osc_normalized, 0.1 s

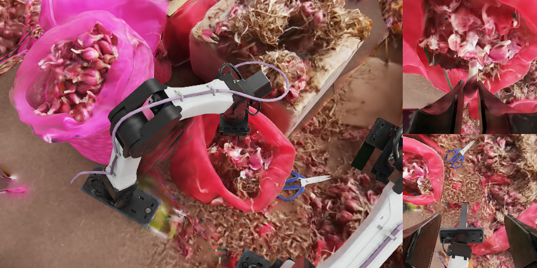R 272 -278 618, 47 -2 -88, -2 -100 1, 87. L 292 34 328, 11 -10 -99, 40 -91 14, 17. Camera -68 -54 1385, 29 16 -94, 48 -88 0

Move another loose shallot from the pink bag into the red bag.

[0.000, 0.000, 0.000, 0.000, 0.000, 0.000, -1.00, 0.008, -0.018, -0.063, 0.002, -0.006, 0.003, 0.77]
